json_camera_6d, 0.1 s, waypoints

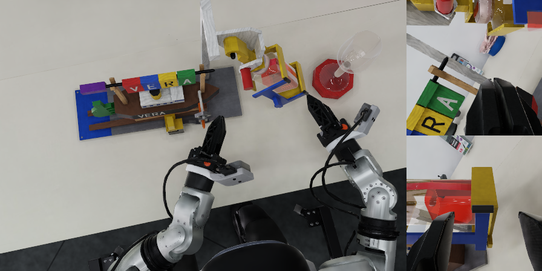R 229 -68 768, -42 -83 36, 52 11 85, 49. L 31 -24 694, 32 -93 17, 53 33 78, 0. Camera 844, 0 -19 -98
{"right": {"position": [0.229, -0.068, 0.768], "rotation": [0.743, -0.546, -0.387, 0.519, 0.105, 0.848], "gripper": 0.049}, "left": {"position": [0.031, -0.024, 0.694], "rotation": [0.783, 0.160, -0.601, 0.533, 0.327, 0.781], "gripper": 0.000}}

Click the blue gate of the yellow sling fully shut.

{"right": {"position": [0.229, -0.068, 0.768], "rotation": [0.742, -0.545, -0.390, 0.522, 0.106, 0.846], "gripper": 0.050}, "left": {"position": [0.078, -0.034, 0.696], "rotation": [0.770, 0.137, -0.623, 0.552, 0.345, 0.759], "gripper": 0.000}}
